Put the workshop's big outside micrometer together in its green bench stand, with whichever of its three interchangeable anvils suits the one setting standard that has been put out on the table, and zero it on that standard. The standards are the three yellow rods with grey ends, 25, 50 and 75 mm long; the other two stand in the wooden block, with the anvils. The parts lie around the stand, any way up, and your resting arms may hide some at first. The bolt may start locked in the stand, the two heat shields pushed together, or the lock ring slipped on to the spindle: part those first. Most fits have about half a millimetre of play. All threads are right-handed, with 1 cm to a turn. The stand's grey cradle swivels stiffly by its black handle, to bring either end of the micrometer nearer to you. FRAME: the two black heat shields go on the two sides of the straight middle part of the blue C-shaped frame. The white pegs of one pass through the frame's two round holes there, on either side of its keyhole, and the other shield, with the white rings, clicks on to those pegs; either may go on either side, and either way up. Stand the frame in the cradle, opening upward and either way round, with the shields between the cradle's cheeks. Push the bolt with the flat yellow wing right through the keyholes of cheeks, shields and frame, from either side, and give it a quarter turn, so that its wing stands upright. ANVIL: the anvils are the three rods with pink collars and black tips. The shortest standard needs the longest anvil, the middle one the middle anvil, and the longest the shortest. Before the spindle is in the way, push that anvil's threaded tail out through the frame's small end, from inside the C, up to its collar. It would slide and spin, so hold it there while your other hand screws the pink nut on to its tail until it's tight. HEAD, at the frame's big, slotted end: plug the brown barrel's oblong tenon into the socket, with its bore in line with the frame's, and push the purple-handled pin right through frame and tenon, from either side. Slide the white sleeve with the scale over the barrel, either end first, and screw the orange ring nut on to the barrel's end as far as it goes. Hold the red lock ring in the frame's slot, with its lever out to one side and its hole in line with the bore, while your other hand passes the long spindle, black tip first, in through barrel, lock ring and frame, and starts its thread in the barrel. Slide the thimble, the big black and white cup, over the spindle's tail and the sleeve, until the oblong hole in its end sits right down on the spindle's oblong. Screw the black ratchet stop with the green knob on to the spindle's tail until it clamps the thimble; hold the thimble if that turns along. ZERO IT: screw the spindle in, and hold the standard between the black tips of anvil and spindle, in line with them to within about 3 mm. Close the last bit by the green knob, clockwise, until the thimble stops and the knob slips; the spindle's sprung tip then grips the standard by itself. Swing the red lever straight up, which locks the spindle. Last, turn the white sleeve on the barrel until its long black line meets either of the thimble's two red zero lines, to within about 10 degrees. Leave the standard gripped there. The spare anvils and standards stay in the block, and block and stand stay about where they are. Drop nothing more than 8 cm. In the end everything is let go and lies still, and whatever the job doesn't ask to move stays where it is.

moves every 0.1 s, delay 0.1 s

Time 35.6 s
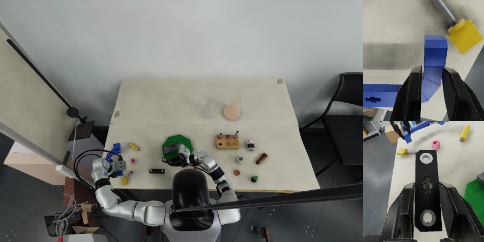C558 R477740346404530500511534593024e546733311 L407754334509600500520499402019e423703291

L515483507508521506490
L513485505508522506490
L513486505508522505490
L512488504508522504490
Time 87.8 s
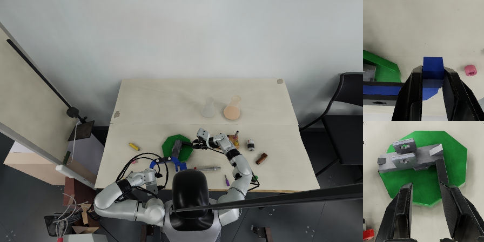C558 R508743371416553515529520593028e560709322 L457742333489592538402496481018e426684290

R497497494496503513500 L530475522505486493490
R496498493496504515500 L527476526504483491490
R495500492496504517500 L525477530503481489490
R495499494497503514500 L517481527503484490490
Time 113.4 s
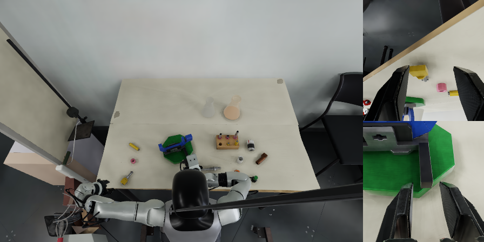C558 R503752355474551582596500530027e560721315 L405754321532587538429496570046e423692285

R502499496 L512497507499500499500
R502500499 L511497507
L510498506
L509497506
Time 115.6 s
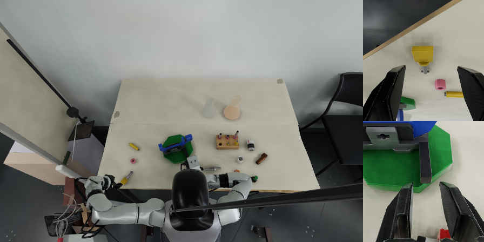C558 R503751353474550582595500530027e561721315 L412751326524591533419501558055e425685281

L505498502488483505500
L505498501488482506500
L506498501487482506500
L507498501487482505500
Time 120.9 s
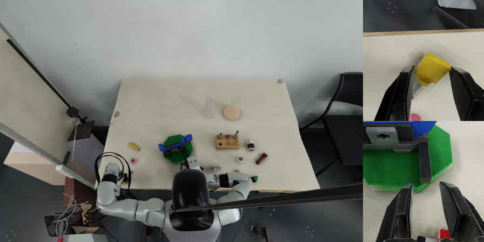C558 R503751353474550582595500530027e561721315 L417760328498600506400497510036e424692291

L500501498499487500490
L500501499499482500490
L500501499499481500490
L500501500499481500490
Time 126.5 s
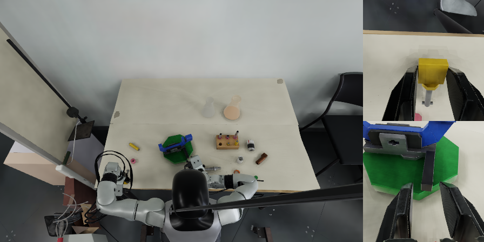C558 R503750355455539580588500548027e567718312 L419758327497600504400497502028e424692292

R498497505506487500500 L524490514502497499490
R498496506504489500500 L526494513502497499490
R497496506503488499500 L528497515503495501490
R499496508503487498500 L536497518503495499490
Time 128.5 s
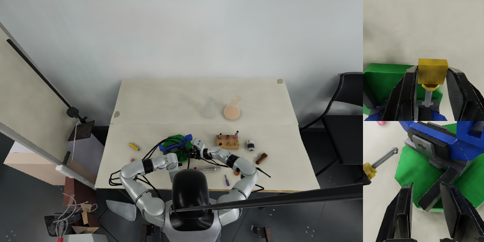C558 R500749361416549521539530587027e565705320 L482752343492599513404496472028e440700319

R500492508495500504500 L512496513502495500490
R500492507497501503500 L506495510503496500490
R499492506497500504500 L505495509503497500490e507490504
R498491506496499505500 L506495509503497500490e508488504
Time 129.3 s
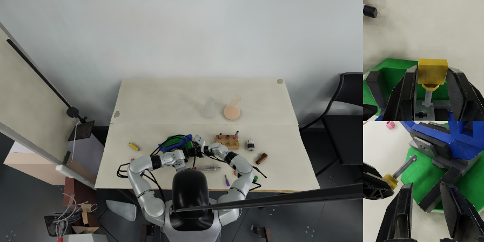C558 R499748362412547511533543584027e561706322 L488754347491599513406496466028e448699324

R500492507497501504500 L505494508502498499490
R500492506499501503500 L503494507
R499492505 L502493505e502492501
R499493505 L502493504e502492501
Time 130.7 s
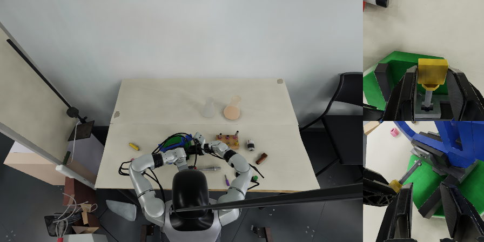C558 R499746364410543509532548582027e559706323 L489752349491599514407497465028e450697325

hold
hold
L500500503
L499500505
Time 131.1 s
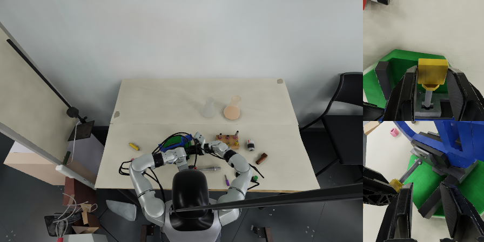C558 R499746364410543509532548582027e559706323 L490752350491599515407497464028e450697325

L498500506
L498500506
L498501506
L498501507
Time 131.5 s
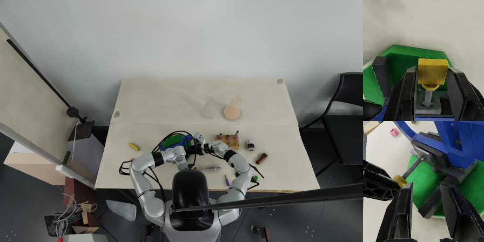C558 R499746364410543509532548582027e559706323 L489752352490599514407496464028e450697325

L499500506e503495501
L499500503e502495501
hold
hold
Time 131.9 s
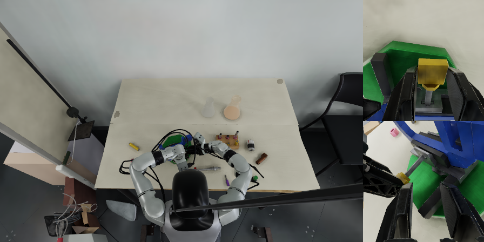C558 R499746364410543509532548582027e559706323 L488752353490599514407496464028e451696325

hold
L498500506
L497500511
L497500509
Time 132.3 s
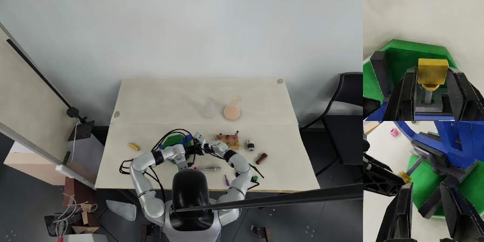C558 R499746364410543509532548582027e559706323 L488752354490599514407496464028e451696325

L497500509
L497500508
L497500509
L497500508
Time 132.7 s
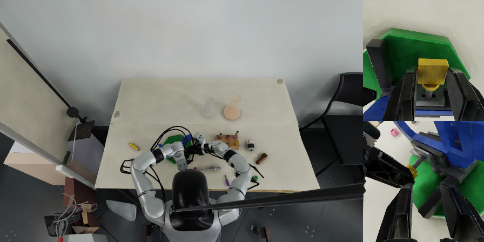C558 R499746364410543509532548582027e559706323 L487752357491599514407496464028e452696326

L497501508
L497501508
L497500507
L498500504
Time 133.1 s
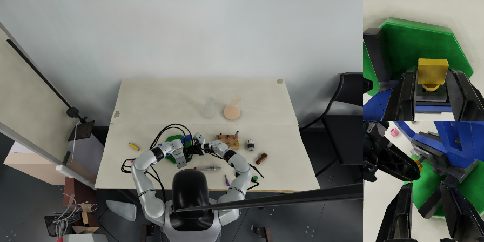C558 R499746364410543509532548582027e559706323 L486752360491599514407497463028e452696326

hold
hold
hold
hold
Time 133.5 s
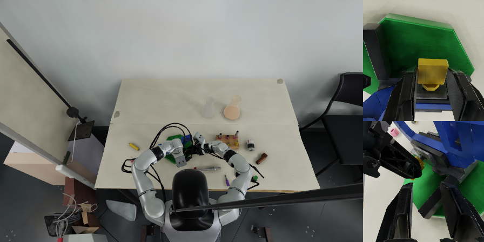C558 R499746364410543509532548582027e559706323 L486752361491599514407496464028e453696326

L499501503501501500490
L498501506
L497500508501502500490
L498500506
L499500503
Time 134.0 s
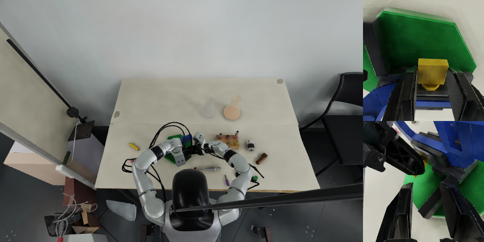C558 R499746364410543509532548582027e559706323 L485752362491598515406497465028e453696326

hold
hold
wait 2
L500500502499500506490
L499500502496500512490
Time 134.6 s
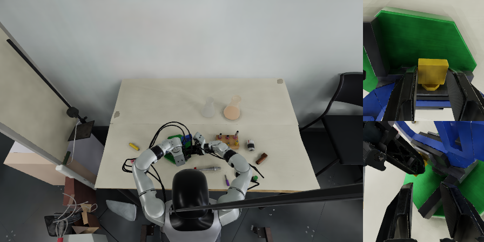C558 R499746364410543509532548582027e559706323 L485752363490598514406495466028e454696327

L498499502495499515490
L498499501495499515490
L498499501495499515490
L498499502495499515490
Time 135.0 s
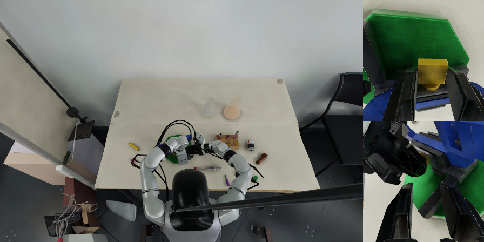C558 R499746364411544510532548582027e559706323 L485752363471595508409475468028e464697328

L498499502495499515490
R497497498 L497499502498499509490
R495494498501498503500 L497499503500499504490
R493492498501497503500 L499500502e503496500
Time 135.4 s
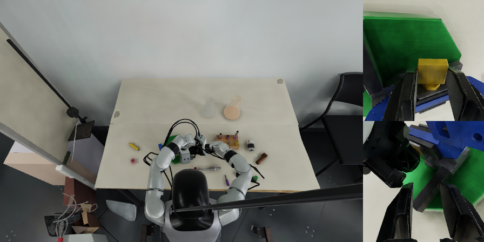C558 R501749364412547511536548580027e560706323 L484752363457590502414460470028e473699329

R494492498501498503500 L499500502
R494493498501498503500 L499500502
R494493498501498503500 L499500502
R495494499501498503500 L500500502
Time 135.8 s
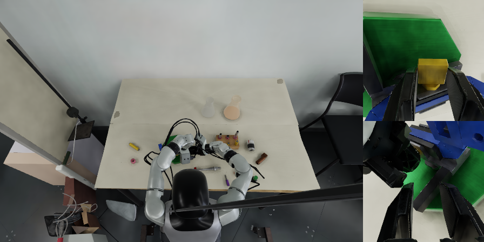C558 R501748364412547511536548580026e560706323 L484752363457590502414459470028e474698329

R495494499501498503500 L500500502
R495494499501498503500 L500500502
R495494499501498503500 L500500502
R495494499501498502500 L500500502
R496494499501498502500 L500500502
R496494499500498502500 L500500502
R495494499501498503500 L500500502
R495494499501498503500 L500500502
R496494499501498502500 L500500502
R496494499 L506485502500498500514
R496494499 L506485502500498500509
R496496498 L505488502501498499505
R502510499497502497500 L505500497
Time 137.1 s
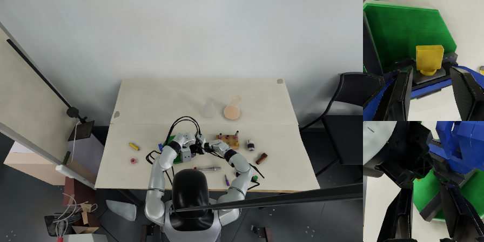C558 R499743364409540509529547583027e559706323 L485748364456590503415459468037e476697328

R505513500497503495500 L503501496
R506513500497503495500 L503501497
R505512500497502496500 L503501497
R504509500498501497500 L502501498
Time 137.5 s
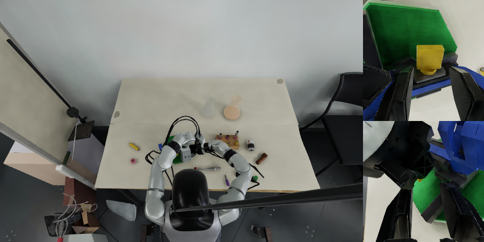C558 R499744364409541509530548582027e559706324 L485748364457590502415460467036e475697329

R504506500 L502501498
R504504501
R503503501
R503502501
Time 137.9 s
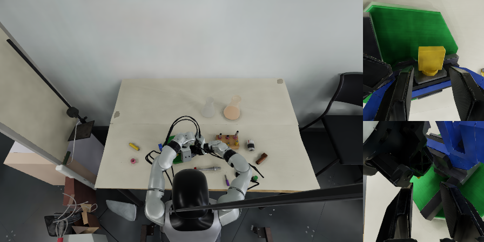C558 R499746363410543509531549582027e559706324 L485748364457590502414460467036e476697328

R502501501
R502500501
R502500501
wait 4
L499500499498500493483
L498501499496500485483
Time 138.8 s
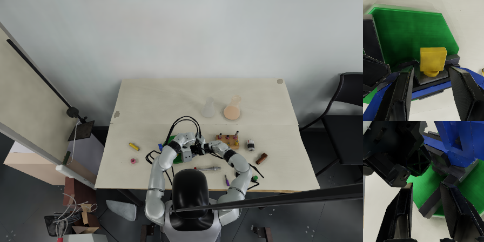C558 R499746364410543509532549581027e559706323 L486748363458591502414461468033e475696329

L498501498496500480491
L497501498496499478500
L499502496497499478500
L500501497498498477500
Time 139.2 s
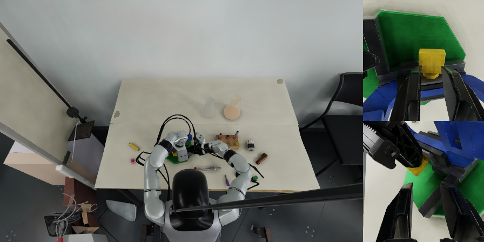C558 R499746364410544509532549581027e559706323 L485748363480598499407480469020e466695329

L499501497499497478500
L500501497499497477500e473498494
L500500497500497477500e473498492
L499500497501496478500
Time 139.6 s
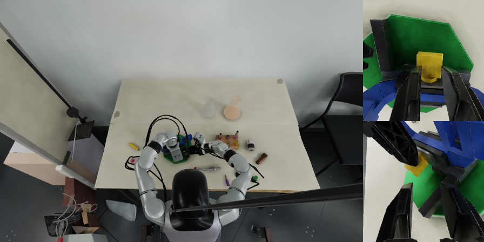C558 R499746364410544509532549581027e559706323 L485749362506600499406505466020e455694327

L499500498502495478500
L498500498503495479500
L498498500506495479500
L498498500507495479500
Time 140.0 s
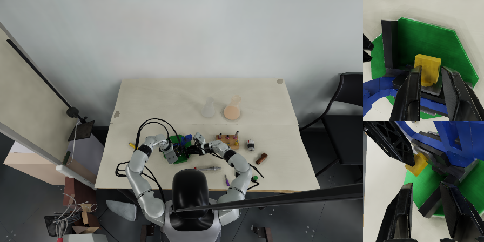C558 R499746364410544509532549581027e559706323 L484749361531595503413530462020e446695323

L498498500508494479500
L496498501508494481500
L494500501509492480500
L495498501511493482500
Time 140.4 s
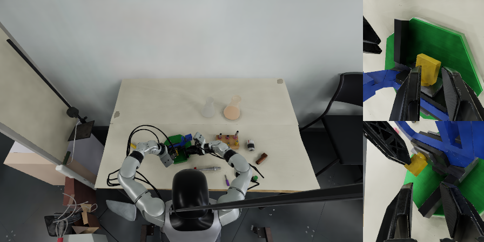C558 R499746364410544509532549581027e559706323 L483750360553584514426554460020e438697317

L496495502513494482500
L496495502515494482500
L495495502516495484500
L494495502517496485500
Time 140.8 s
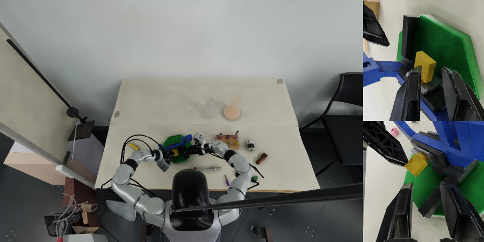C558 R499746364410544509532549581027e559706323 L482750359568567529442574465020e432700310

L494494503519498486500
L492495502520499487500
L493496502514499493500
L494496503507499498500
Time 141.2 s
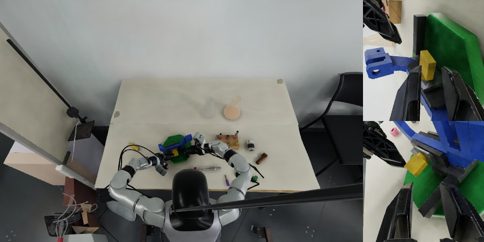C558 R499746364410543509532549581027e559706323 L482749359577548542456588480020e429703306

L495496503503499500500
L494498502
L494498503
L494499504
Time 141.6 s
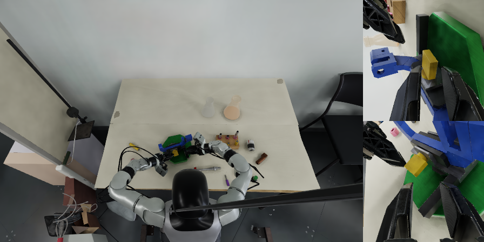C558 R499746364410543509532549581027e559706323 L481749359578545543457589484020e429703306

L496500502
L497501501
hold
hold
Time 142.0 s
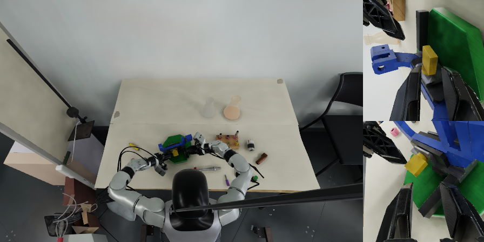C558 R499746364410543509532549581027e559706323 L481748359578545544457589484020e429703305

hold
L503501501502500492500
L506503503505500484500
L508504505507500480500
L508503506508500480500
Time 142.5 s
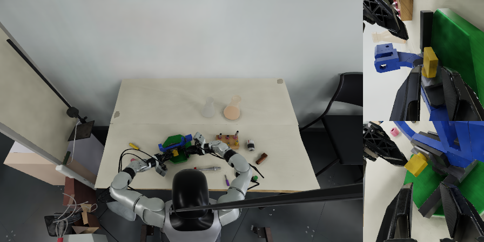C558 R499746364410543509532549581027e559706323 L482749360582534546469594488020e430707306

L507502506506499486500
L507501505503499491500
L507500505502500495500
L508501504502500496500
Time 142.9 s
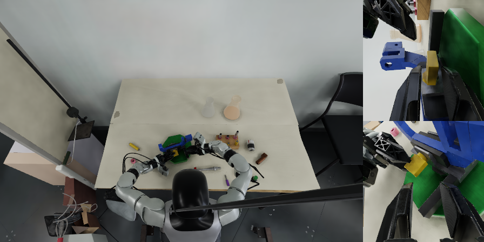C558 R499746364410543509532549581027e559706323 L485750362586516548485599494020e433713308

L506502503501500497500
L503501502501500498480
L502500500500501499480
L502502499499501500490
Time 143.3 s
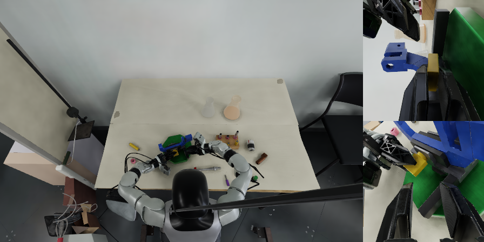C558 R499746364410543509532549581027e559706323 L486750363587513548488599495011e435715310

L501501499499500499490
L501501499500500499490
L501502499497500506490
L501502499495500514490
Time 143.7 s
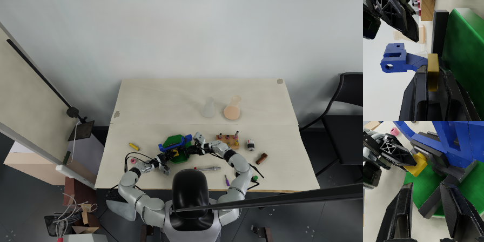C558 R499746364410543509532549581027e559706323 L487750363587514548487599495010e435714310

L500502499493499519491
L500502499493499520491
L500502499493499519491
L500502500492500519491
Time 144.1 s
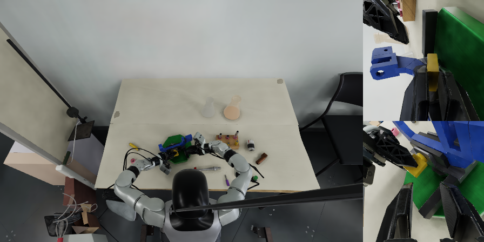C558 R499746364410543509532549581027e559706323 L486751363581536546465593488010e432709309

L500502500492499520491
L500502499492499520491
L500502499493499520491
L499502499493500520491
